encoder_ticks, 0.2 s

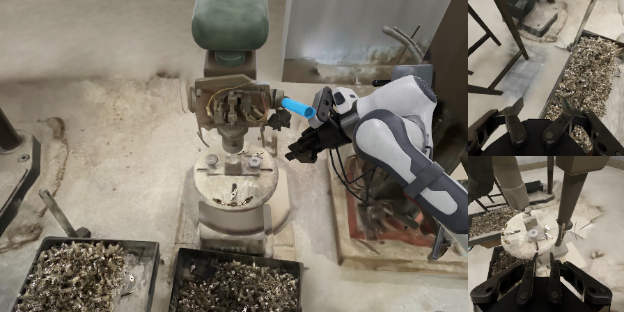R joints 8 -27 -10 -118 28 116 -55, 514 -392 562, 44 49 -75, 73 -68 -2, 29. L joints 6 -65 6 -163 1 125 7, 342 535 372, 45 -1 -89, 3 -100 2, 88. Camera 15 -9 1259, 60 -26 -76, -40 -92 0
2143,1736,1934,702,2371,3370,1417,29,2111,1313,2114,191,2063,3466,2126,88

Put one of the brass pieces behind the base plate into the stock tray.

2179,1852,1903,803,2397,3334,1329,30,2111,1313,2114,191,2063,3466,2126,88
